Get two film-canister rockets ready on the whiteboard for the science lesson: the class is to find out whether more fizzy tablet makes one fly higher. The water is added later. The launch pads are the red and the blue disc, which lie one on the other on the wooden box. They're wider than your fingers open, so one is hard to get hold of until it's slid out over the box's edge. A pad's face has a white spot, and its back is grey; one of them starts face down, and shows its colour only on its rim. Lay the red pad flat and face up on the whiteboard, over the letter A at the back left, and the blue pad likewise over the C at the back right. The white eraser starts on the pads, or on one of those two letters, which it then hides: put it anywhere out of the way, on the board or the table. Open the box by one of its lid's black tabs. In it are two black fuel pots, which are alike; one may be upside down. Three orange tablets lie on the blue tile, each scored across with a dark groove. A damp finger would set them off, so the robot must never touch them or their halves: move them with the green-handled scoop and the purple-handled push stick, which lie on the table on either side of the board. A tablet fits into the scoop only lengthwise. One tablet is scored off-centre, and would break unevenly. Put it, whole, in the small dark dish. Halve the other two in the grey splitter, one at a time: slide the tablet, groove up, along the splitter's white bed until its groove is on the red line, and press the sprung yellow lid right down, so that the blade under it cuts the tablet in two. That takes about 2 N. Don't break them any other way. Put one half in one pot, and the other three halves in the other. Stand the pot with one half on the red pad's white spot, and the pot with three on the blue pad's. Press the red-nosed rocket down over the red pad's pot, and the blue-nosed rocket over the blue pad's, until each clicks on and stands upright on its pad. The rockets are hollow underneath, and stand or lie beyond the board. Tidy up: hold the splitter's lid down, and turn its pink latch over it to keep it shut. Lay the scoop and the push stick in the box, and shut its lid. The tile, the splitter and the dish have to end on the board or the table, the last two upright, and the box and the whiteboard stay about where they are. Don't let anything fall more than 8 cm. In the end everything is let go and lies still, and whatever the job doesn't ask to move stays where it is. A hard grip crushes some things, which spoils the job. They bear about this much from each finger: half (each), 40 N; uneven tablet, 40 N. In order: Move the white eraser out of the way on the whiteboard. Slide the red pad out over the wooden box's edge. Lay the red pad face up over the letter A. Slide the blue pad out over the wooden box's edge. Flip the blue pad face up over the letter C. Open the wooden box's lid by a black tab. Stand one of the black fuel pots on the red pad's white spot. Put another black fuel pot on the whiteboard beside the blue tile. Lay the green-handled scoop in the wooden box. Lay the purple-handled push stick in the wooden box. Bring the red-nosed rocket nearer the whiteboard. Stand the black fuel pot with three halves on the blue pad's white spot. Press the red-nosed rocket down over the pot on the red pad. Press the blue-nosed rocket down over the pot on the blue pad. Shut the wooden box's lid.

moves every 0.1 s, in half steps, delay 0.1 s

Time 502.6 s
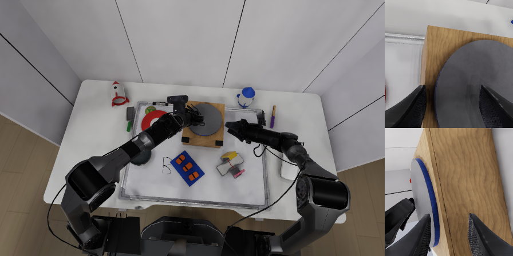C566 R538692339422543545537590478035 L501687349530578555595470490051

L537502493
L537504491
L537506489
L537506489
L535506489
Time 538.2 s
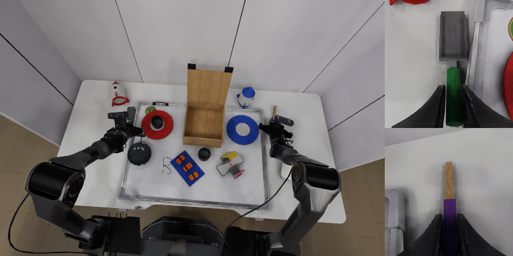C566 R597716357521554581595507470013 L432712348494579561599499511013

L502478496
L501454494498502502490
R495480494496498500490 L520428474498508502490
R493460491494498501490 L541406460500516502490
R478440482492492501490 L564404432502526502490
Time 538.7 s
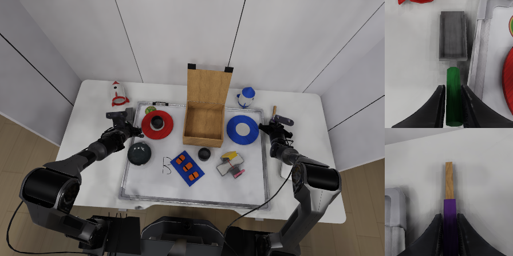C566 R596715357520556581596507471013 L432707344492581558599502511013

R468428475492488499490 L576414409502532504490
R455442468490486499490 L576432385500538504490
R449462464486482497490 L569444375498540502490
R433468448480476498490 L563458368496546500490
R418464433474472498490 L562466364496550498490
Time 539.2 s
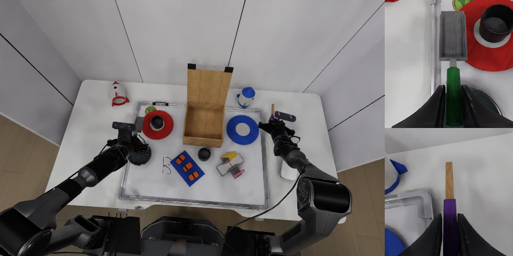C566 R589703352514561578598505479013 L445693323502582557599506488013

R397452421472464498490 L570480363496558496490
R386444414470460499490 L579490369493564495490
R386440410470458497490 L587502374493568495490
R387436408468458499490 L594508377493572495490
R390432411470460499490 L583516392495564494490
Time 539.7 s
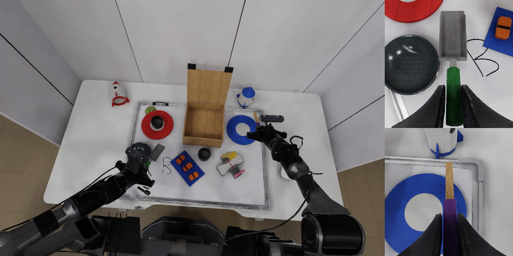C566 R568692337496575565600502504013 L460692295524586544585503448013

R394428413472460496490 L570518407497558492490
R392426415474460496490 L549528439501538492490
R394428413474462496490 L531538467501522492490
R398430417474464496490 L521526488501510492490
R403432420474464498490 L518508498503506492490
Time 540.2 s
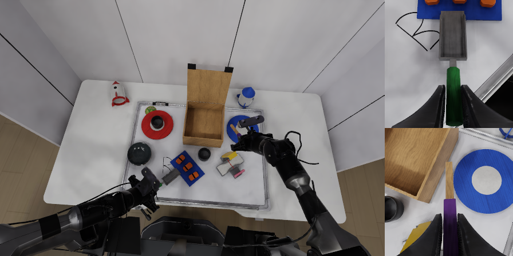C566 R545677320480587545594504533013 L468700279534589531567501425014

R401454426476464498490 L518492502505504492490
R399474431478466500490 L518490502505504492490
R404528434472466498490 L516490503505504492490
R408572438467468495490 L516490503503504492490
R425602448469474495490 L514492501503502494490
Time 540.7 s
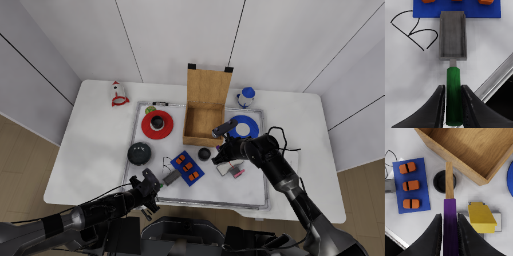C566 R525671306473593524583509555013 L468701279536588531566500425014

R438614457473478494490 L508494501
R463600471482486496490 L506496501
R480582484490492497490
R491548493
R494524497
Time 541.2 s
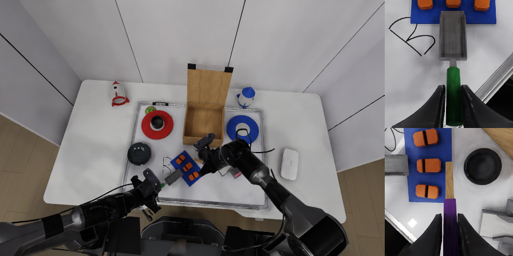C566 R516690299476597506576515563013 L470701279538587532565500424014

R494508499
R494506499
R496506496
R496506496
R496504496
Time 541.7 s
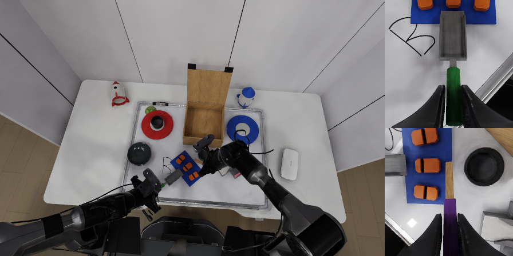C566 R516692299476597506576515563013 L470700279538587532565500424014

R498504498
hold
hold
hold
hold
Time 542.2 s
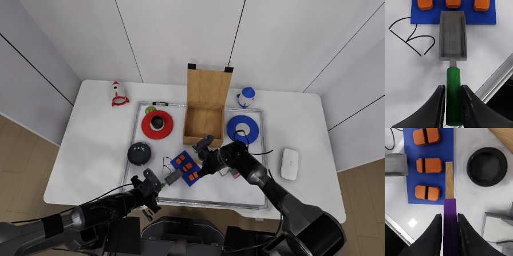C566 R515693299475597506576516563013 L470700279538587532565500424014

hold
R496510502 L504508502500502498490
R494520503502500502490 L508518505
R494528501 L507524507
R494528499 L501532508498502502490
R496518498 L494524505
R496508498 L492516503
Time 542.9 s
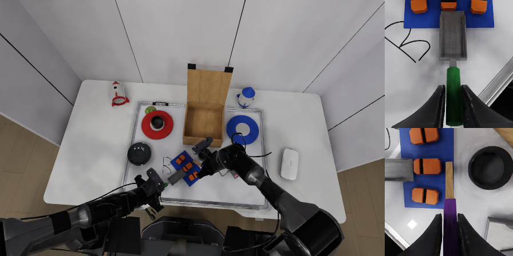C566 R515697298475597507576516563013 L472703280539586531564499423014

R498500500 L490510501
L490508501
R489500491 L490508499
R476500482 L490508499
R470498477 L492506499
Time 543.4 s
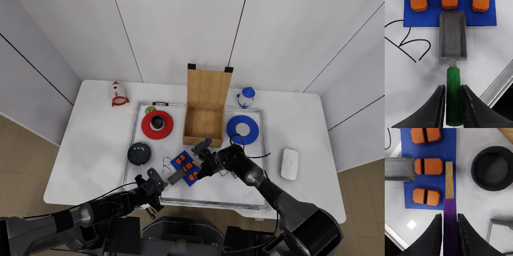C566 R513698298475596507575516564013 L472704281539587531563499423014

R468498475 L494504499
R470498475500504498490 L494504499
R472498474 L496504498
R472496476 L496504498
R472494480502500500490 L496502498
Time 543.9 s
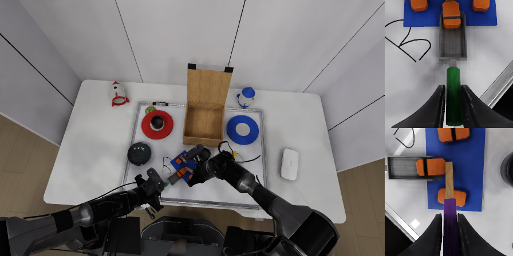C566 R506698291475597506576516564013 L472704281539586531563499422014

R489476489500500498490 L496502498
R504456498 L496502498
R517436507 L486486497504498500490
R525424512502504500490 L474472496506496497490
R551442506502512500490 L457462510506488497490
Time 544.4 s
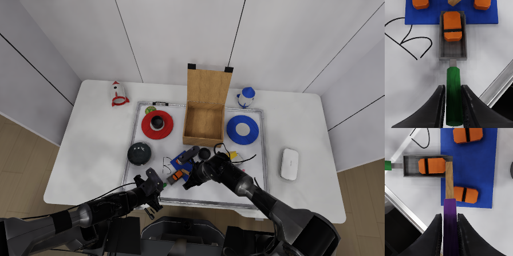C566 R504692289475597505575516564013 L470704280539587532564499423014

R576464497502518500490 L450458525508484497490
R582496491502520500490 L433458536508476499490
R579518485502520498490 L417460539506470499490
R553532489502514498490 L403462533504466500490
R532536495502510500490 L398462525502464498490
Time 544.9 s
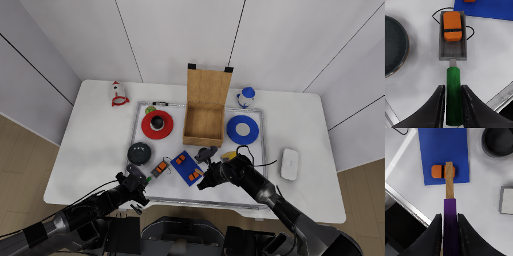C566 R517689287475597507581517556013 L455698285531586541577502436014

R514522503 L409464512502468496490
R508506505 L418466503503472494490
R505496508 L437478496505478493490
R505496506 L451490494507482493490
R505496506 L474508496508488495490
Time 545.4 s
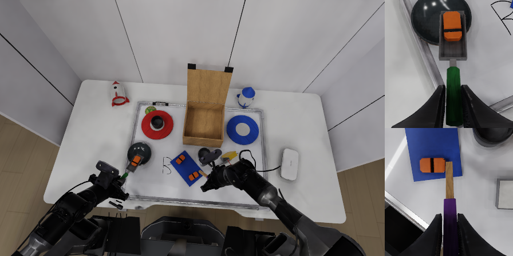C566 R519693286476597508583516554013 L437693286523585547590500456014

R504496504 L486520503508494497490
R504496504 L499512508508498497490
R502496502 L503496516512500497490
L506484518512500495490
L505482516510500497490
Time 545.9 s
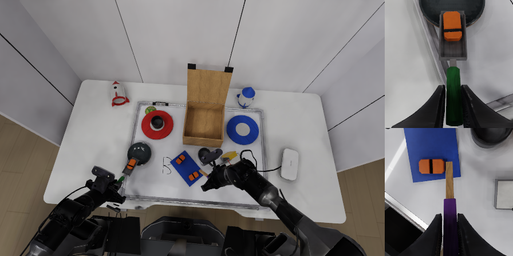C566 R520693287476597509583516553013 L433698284521585548592500460014

L505482516510502497490
L505482516510500497490
L505484514508502497490
L505486512506500497490
L503490508
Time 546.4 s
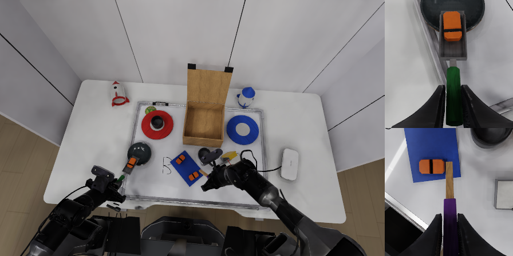C566 R520693287475597509583516553013 L434697285522584550592500460014

L502494504
hold
hold
hold
R502500502 L502498502485500507490
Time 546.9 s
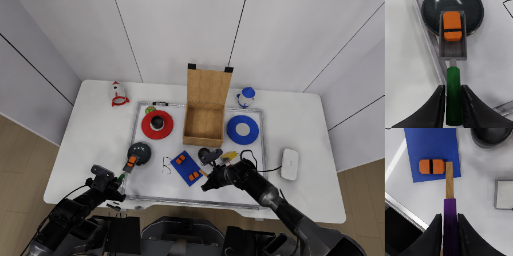C566 R520693287475597509583516553013 L434696286523583551592500460014

R502498502 L502496504471502515490
R502498502 L503496506463502517490
L502502502461502517490
L502502498465502515490
L500500498467502515490
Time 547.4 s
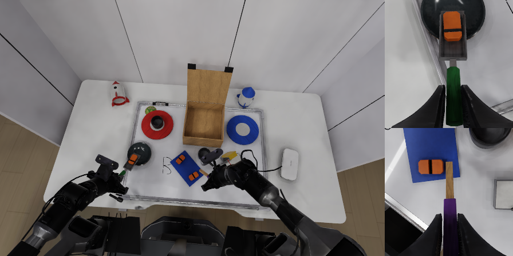C566 R520693287475597509583516553013 L435693289517591538592500460014

L500500500469502515490
L502500502471502513490
L500504496479502510490
L497508490487502507490
L495510486490502505490
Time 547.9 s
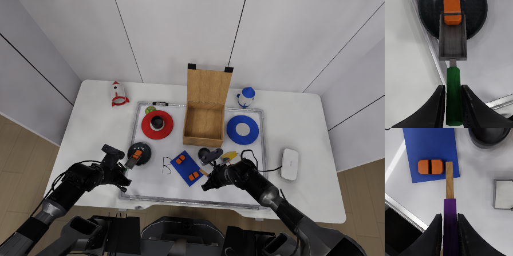C566 R520693287475597509583516553013 L436692292511596524592499460014

L495510486490502505490
L495510486490502505490
L495510486490502505490
L490498473492502505490
L482484459492502503490
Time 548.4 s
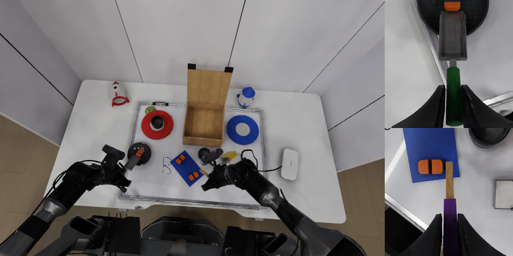C566 R520693287476597509583516553013 L436693290509597521592500460014

L487462465498502502490
L492448475502502500490
L516462495510508497490
L537482511516514495490
L571504512521526492490
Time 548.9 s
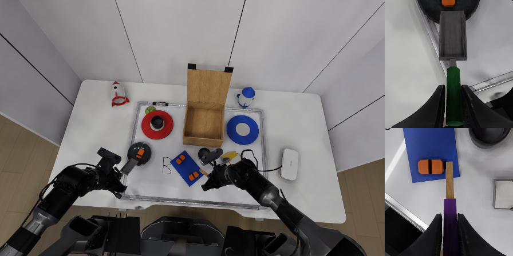C566 R520693287476597509583516553013 L436686286509597520590500457014

L600514513527536488490
L622526495527544484490
L632530476524548480490
L623528457518546480490
L610524448514544479490
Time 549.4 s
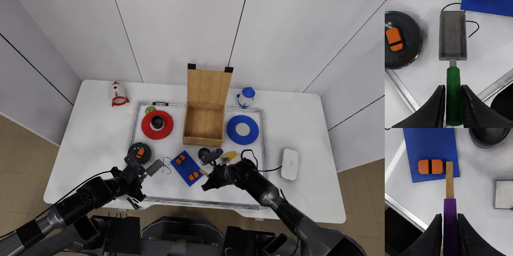C566 R520693287476597509583516553013 L457690284525592531573502432014

L588526448508536481490
L572532449507532483490
L543544462503520490490
L520554474500512496490
L507538487
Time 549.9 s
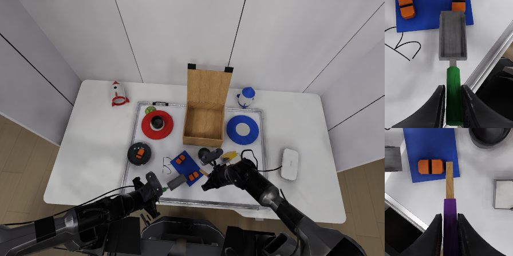C566 R520693287476597509583516553013 L472697275540587527556500417014

L505520493
L504506498
L504502500
hold
hold
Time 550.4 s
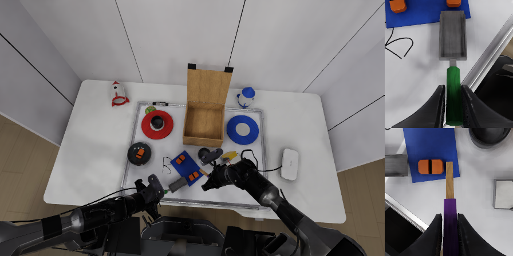C566 R520693287476597509583516553013 L473700274541587526554500416014

hold
hold
hold
hold
hold
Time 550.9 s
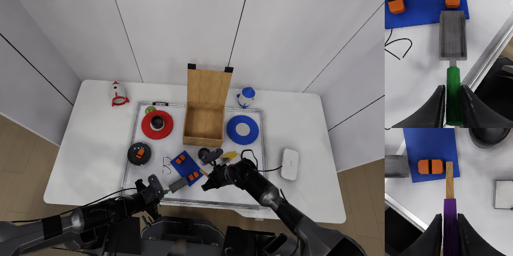C566 R520693287476597509583516553013 L473700274542587526554500416014

R498510502 L504510504
R496522502502500500490 L510518505502500498490
R496530500 L510524505
R498536496 L508526505500500500490
R500530496 L504518504
R498520496 L502508502
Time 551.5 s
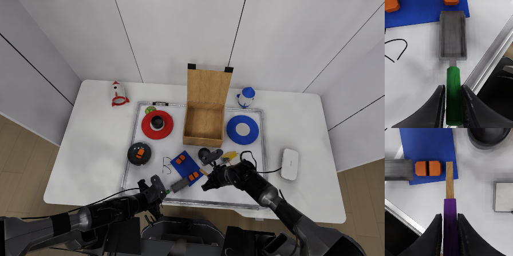C566 R520695288475596511584516553013 L475704274542587526553500415014

R496514498 L496504502
R498512496 L494504503
R485512489 L494504503
R472512482498500498490 L494504503
R464510477 L496504500
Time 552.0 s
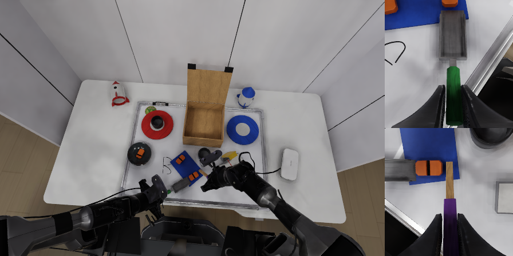C566 R519696287475596510583516554013 L475704274543587526553499415014

R464508477 L496504500
R462504479 L496504500
R460502481 L496504498
R462500481 L496502498
R464498481498500500490 L496502498
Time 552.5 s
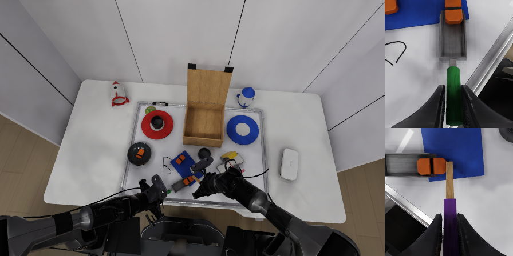C566 R512697281477597509583515554013 L475704275543587526553499415014

R481478490 L496502498
R500458498 L496502498
R518438498496500500490 L496484496502500498490
R528424500495498507490 L492464495503498494490
R553428503492498519490 L518452504505498493490
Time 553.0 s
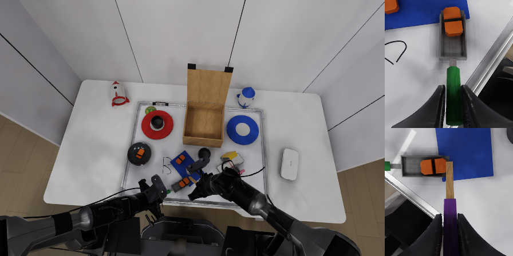C566 R510690280476597508583516554013 L474704275542587527554500416014

R572440502489498529490 L553446513505500492490
R571458504490502527490 L599442525503502490490
R560472501492504521490 L623446533503502490490
R536488497493502511490 L632456535501502494490
R515496493494500505490 L633464530501502494490
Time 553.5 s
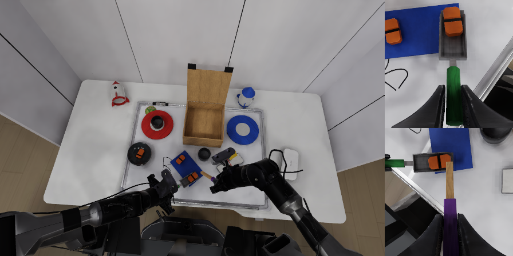C566 R523679283461592505580531551013 L486697279542586528555501417014

R521516492493496509490 L615474524
R535532491489494517490 L598482515499502494490
R547540492488498521490 L571500510
R550538494490502521490 L553514505
R532524495493502515490 L534506501501502494490
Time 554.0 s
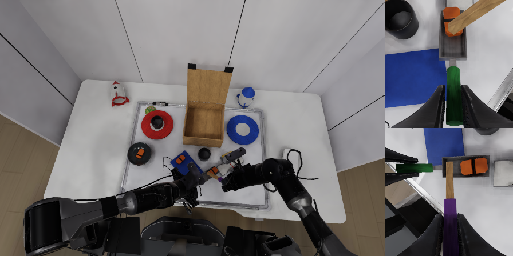C566 R531684283453588501577540549013 L504699284540587528555501417014

R513512493495500508490 L530490499503502490490
R499506492494498505490 L528476500503504488490
R497504490494500503490 L528474500503504488490
R497504492494500503490 L526474498503504490490
R497504492494500503490 L526474500503504490490
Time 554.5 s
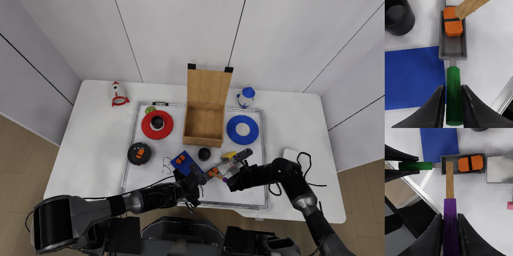C566 R534685283450586501576543549013 L505701284539588527556501417014

R497504494 L522478498503504490490
R498504496 L518482498501502492490
L516484499501502492490
L514484501501502494490
L504492500
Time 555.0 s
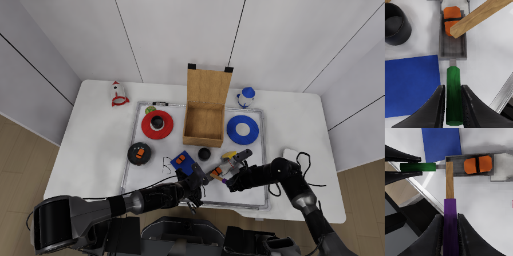C566 R533686282449586499575545548013 L508699284543586528555500416014

L494502499
L490506499
L490506499
L492506499
L492506499
L492506499
L494504501
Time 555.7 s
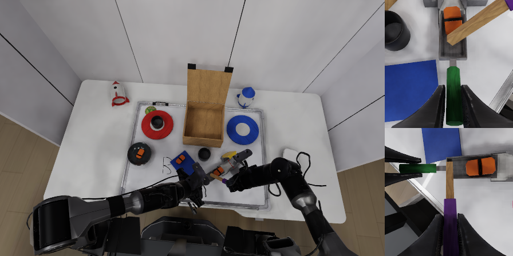C566 R533686282449586499575545548013 L509698284544585528554500416014

L496504500
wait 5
R502518504 L502506502
R505536506504500500490 L506514501
R509548507502500500490 L506520501
R509548509 L508526501
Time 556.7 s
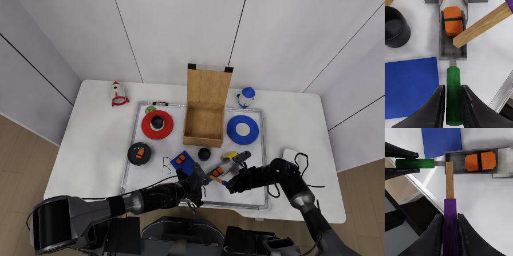C566 R534689281449586497574546548013 L508699284543586528555500416014

R507530509 L508522501
R505514510 L508514501
R503504510 L508508501
R503502508 L506506501
R518502519509498487490 L506506499
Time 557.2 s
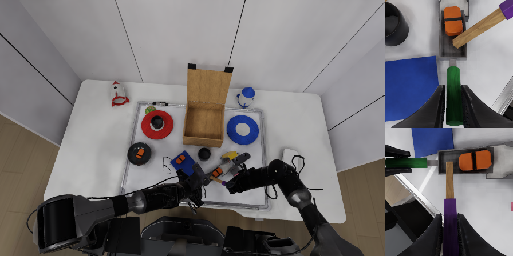C566 R534694282448586497574546548012 L508701284543586528555500416014

R533504529518494476490 L506506499
R543502536523492468490 L504506500
R546500542527490465490 L502504500
R540498541533488461490
R531498537538486456490
